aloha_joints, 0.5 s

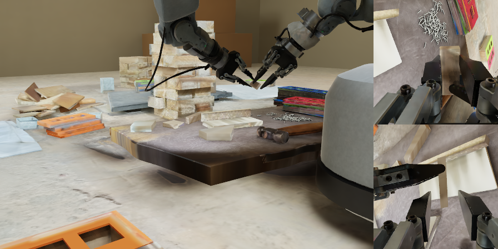R joints -70 71 -5 106 78 -17 43, 407 -6 135, 57 35 -75, -24 -79 -56, 30. L joints 10 -55 63 -61 -97 38 36, 439 -3 135, -9 -84 -54, -29 -50 82, 19. Camera -371 772 260, 81 -54 -23, -55 -83 -1
[0.180, -0.967, 1.105, -1.066, -1.694, 0.668, 0.624, 0.19, -1.217, 1.232, -0.092, 1.851, 1.363, -0.304, 0.751, 0.30]

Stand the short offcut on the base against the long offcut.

[0.180, -0.967, 1.105, -1.066, -1.694, 0.668, 0.624, 0.12, -1.216, 1.232, -0.092, 1.849, 1.366, -0.303, 0.742, 0.15]
